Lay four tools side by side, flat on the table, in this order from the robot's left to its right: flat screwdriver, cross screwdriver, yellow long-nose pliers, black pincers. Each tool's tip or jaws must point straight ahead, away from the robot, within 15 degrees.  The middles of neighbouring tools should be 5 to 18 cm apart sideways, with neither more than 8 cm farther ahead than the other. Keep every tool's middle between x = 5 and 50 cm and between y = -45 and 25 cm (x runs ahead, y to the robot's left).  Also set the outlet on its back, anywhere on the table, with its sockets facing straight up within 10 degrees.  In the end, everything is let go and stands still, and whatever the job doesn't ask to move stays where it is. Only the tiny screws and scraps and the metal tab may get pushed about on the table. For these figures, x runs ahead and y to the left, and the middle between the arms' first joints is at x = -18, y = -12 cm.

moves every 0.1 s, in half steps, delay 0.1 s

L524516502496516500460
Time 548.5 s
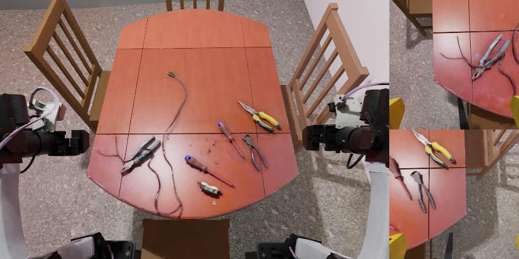C561 R583643323502586551600498500094 L408646325504587549600496500094

L548530503492532501460
L568544505490546501471
L578546509490552501492
L577546511492554501500
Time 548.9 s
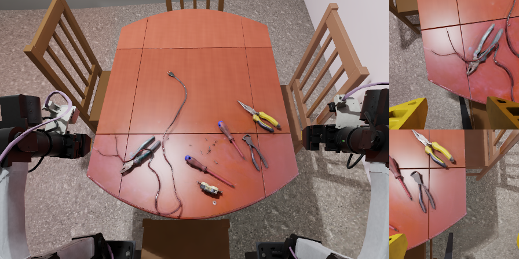C561 R583643323502586551600498500094 L415653324510591541598496483049

L579544515492554501500
L579542515494554502500
L579542515494554502500
L579544515494554504500
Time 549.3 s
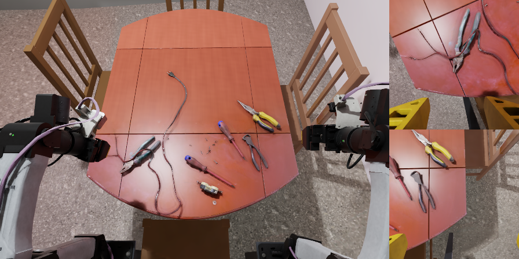C561 R583643323502586551600498500094 L427660325518593531590496458048

L579544513494556504500
L579544513494556504500
L577544511494554504500
L578546509494554504500
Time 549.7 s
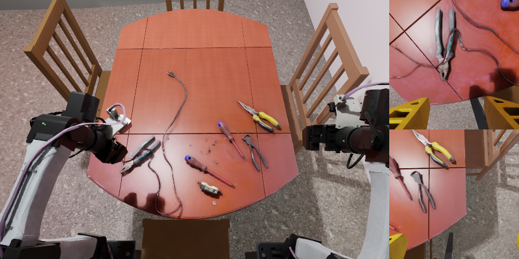C561 R583643323502586551600498500094 L439668326521596520576497435048

L580548509494554504500
L580548507496556506500
L580548507496556506500
L578546507496556506500
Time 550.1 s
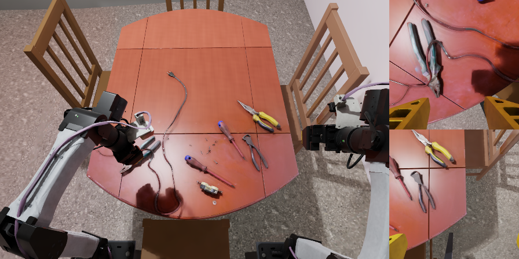C561 R583643323502586551600498500094 L450676327521597509555496417048

L576544509497554508500
L575538513499554508500
L577534515502554506500
L575534517503554508500
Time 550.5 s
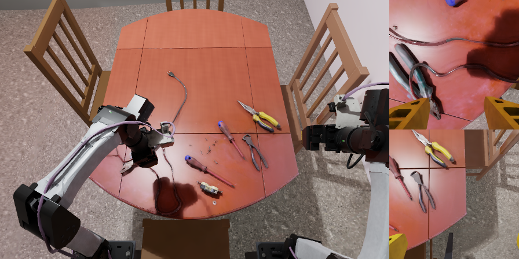C561 R583643323502586551600498500094 L462684327517599500531494405048

L573536515503554508500
L573538513503556510500
L573538511503556510500
L573540511503556510500
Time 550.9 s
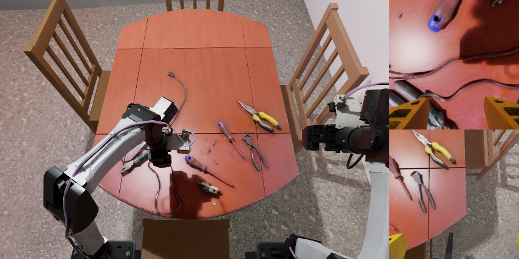C561 R583643323502586551600498500094 L473692329511599496505495400048

L571540511503556510500
L569542511503556512500
L564540508503552512500
L544528503503540508500
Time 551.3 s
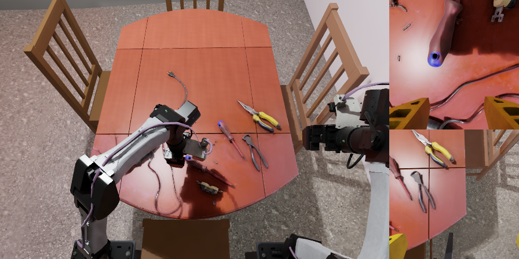C561 R583643323502586551600498500094 L485699331505600496478497403048

L536522500501534508500
L530518502502530506500
L532518504502528506500
L526522496499526508500
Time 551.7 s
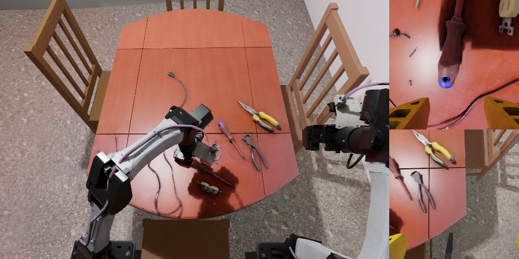C561 R583643323502586551600498500094 L491702333502600498464499407048

L518516495498518506500
L514512497498516506500
L512510497498514506500
L514510495498514506500
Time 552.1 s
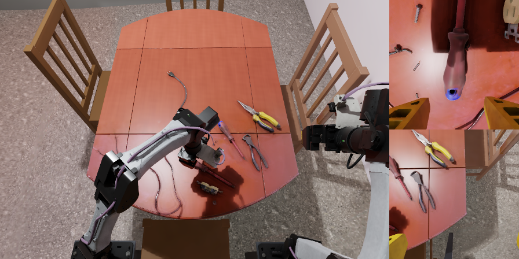C561 R583643323502586551600498500094 L494704333500600499457499410048

L515514491498516506500
L515514491498516506500
L511512491496512506500
L506508494496508506500
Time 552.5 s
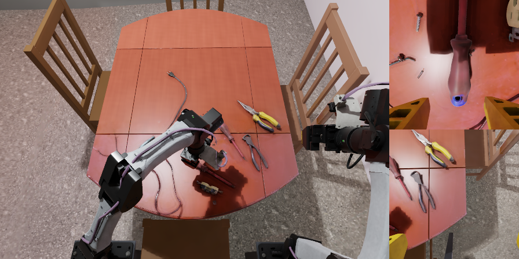C561 R583643323502586551600498500094 L497706333499600500451500413048

L501506492496506506500
L499504490496504506500
L499504490496504504500
L499504490494504504500
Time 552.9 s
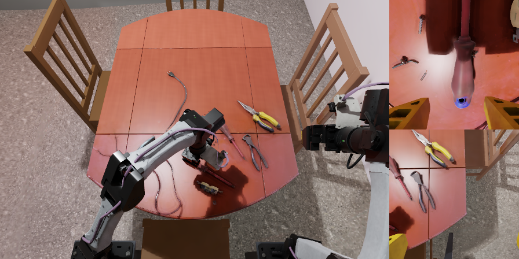C561 R583643323502586551600498500094 L497706334498600500450499413048

L499504492496504504500
L498504494
L500502494
hold
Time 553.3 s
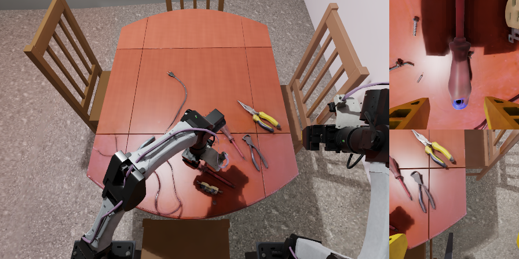C561 R583643323502586551600498500094 L497706333496600499449497414048

hold
hold
hold
L500524498
L498548496
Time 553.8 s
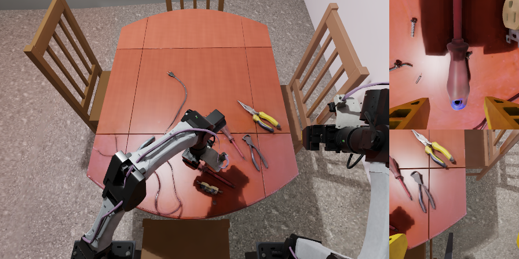C561 R583643323502586551600498500094 L497706332496600499449497414048

L496562496500502498500
L500562498
L508542505504502494500
L511532509504500494500
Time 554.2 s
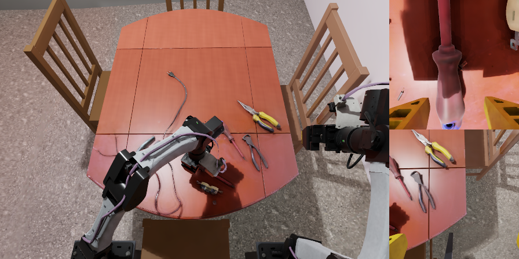C561 R583643323502586551600498500094 L495716331494600497448495415048

L508526507
L504526502
L500526498
L498522496
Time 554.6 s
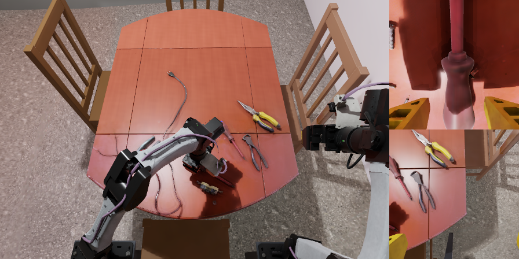C561 R583643323502586551600498500094 L496718332496600499448497415048

L498518496
L498514496
L498512496
L498512496
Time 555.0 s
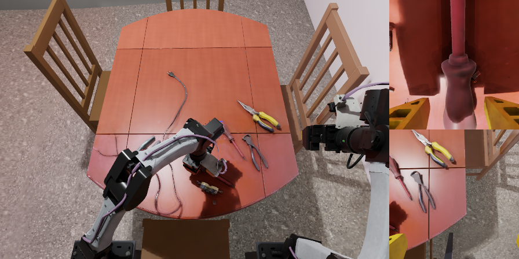C561 R583643323502586551600498500094 L496719332496600499448497415048

L498510496498500500494
L500506498500500498494
L500502500500500498488
L500500498500500498488
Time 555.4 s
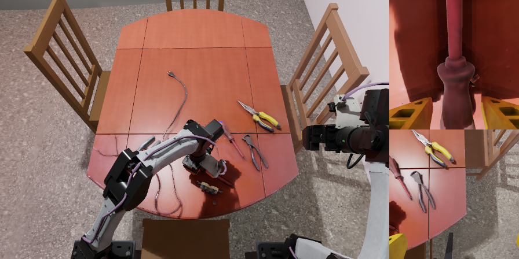C561 R583643323502586551600498500094 L496721331496600498448497415039

L502494500500500498488
L502494500500500498488
L502494500500500498488
L502494500500500498494
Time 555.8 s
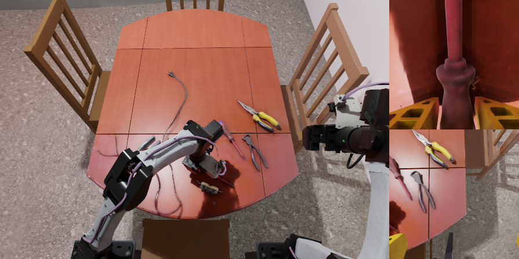C561 R583643323502586551600498500094 L496721332496600499448497415032

L502494500500500500494
L502478500500500500494
L500462500500500500504
L502438500
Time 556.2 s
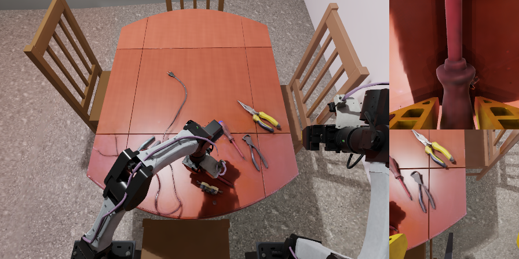C561 R583643323502586551600498500094 L496721331496600498448496415032

L502418502
L502430502
L498450498
L494468496
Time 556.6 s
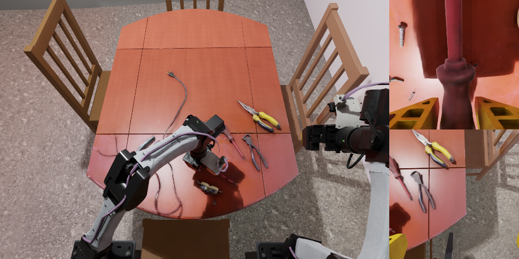C561 R583643323502586551600498500094 L497714332496600498448496415032

L496472498
L500472502
L502474504
L504476506504500496500
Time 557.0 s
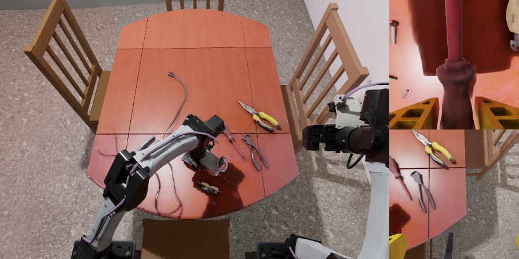C561 R583643323502586551600498500094 L496712331495600497448494415032

L502482504
L500492504
hold
L498504502
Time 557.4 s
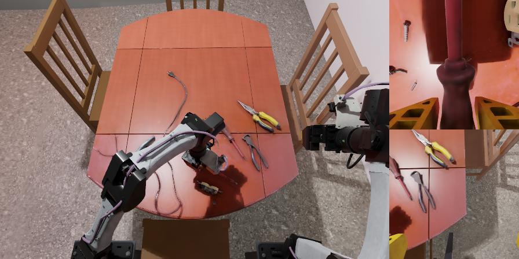C561 R583643323502586551600498500094 L496710332497600498448497415032

L498506500
L498506500
L498506500
L498506500
L498506500
L498504500
L498504502
L498506500
L498504502500484500500
L498502504500466500500
L498502506500452500500
L498500506500444500500
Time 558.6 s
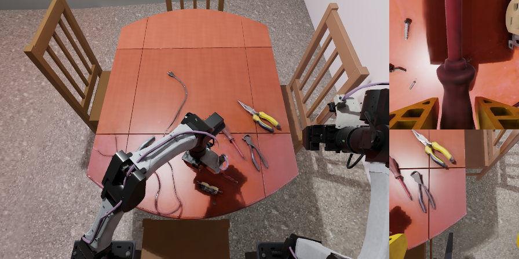C561 R583643323502586551600498500094 L496710331497600498456497410032

L498500506500440500500
L498500506500438500500
L497500508500436500500
L497500508500436500500
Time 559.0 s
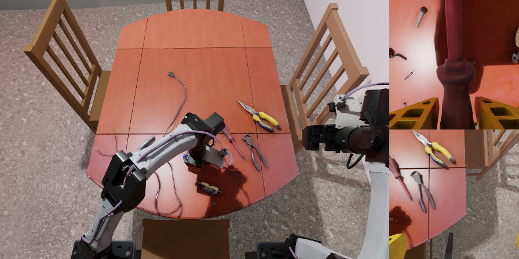C561 R583643323502586551600498500094 L496710331497600498481497402032

L495500510500434500500
L495500512500434500500
L495500512500434500500
L495500512500434500500
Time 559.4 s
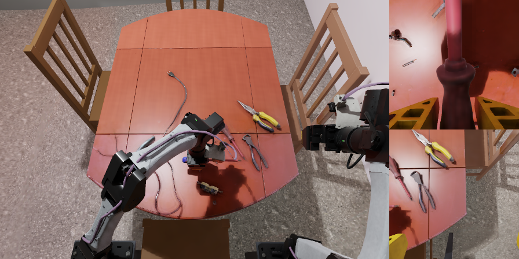C561 R583643323502586551600498500094 L496710331498600497509497400032

L495500512500434500500
L495500512500434500500
L495500514500434500500
L497502514500434500500
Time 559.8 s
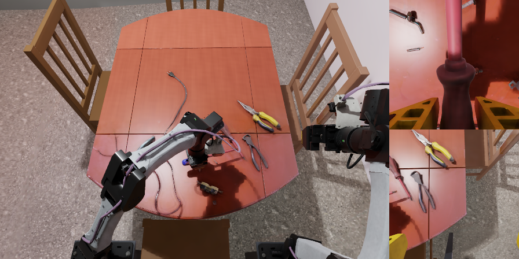C561 R583643323502586551600498500094 L495710332498600497536498407032

L497502514500434500500
L497502514500434500500
L497504514500434500500
L497506514500434500500
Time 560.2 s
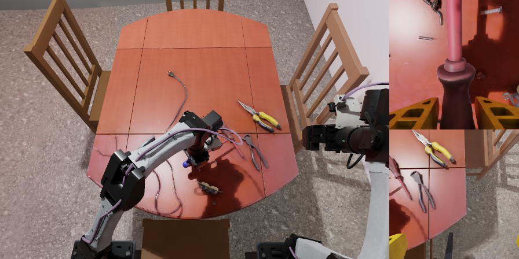C561 R583643323502586551600498500094 L495709332499600497561498421032

L497506514500434500500
L497508514500434500500
L499510514500434500500
L499510516500434500500
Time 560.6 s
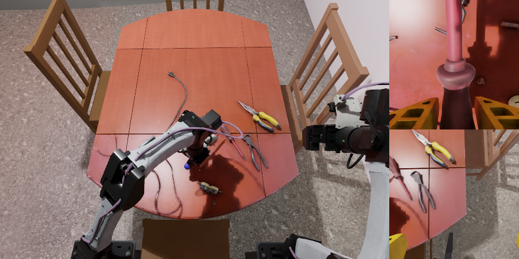C561 R583643323502586551600498500094 L494709332499600497581499441032

L499512516500434500500
L499514516500432500500
L499514516500432500500
L499516516500434500500
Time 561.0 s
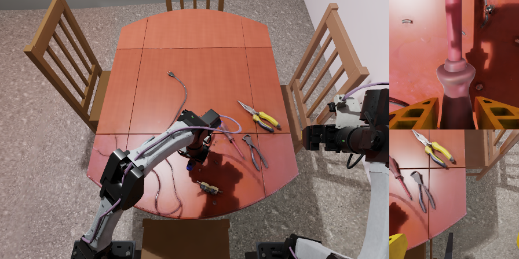C561 R583643323502586551600498500094 L494709333500600497594499467032

L499528516500436500500
L497542514500438500500
L495552512498454502500
L493556508498468502500
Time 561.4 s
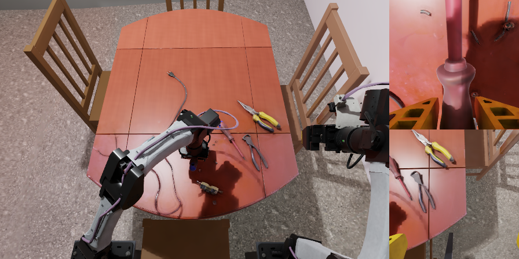C561 R583643323502586551600498500094 L494712333501600498600499493032

L495550508498480502500
L495544508498486502500
L495540508500490502500
L494542506498492504500
